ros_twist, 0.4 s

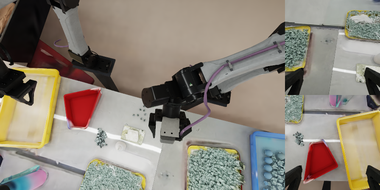R 273 -353 319, 48 0 -88, 1 -100 1, 90. L 259 126 201, 76 15 -63, 15 -99 -6, 85. Camera 268 38 745, -23 -6 -97, -26 97 0

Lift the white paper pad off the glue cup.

right_twist: {linear: {x: 0.000, y: 0.000, z: 0.000}, angular: {x: 0.00, y: 0.00, z: 0.00}}
right_gripper: {position: 0.090}
left_twist: {linear: {x: -0.012, y: -0.134, z: -0.067}, angular: {x: 0.04, y: -0.27, z: 0.12}}
left_gripper: {position: 0.080}
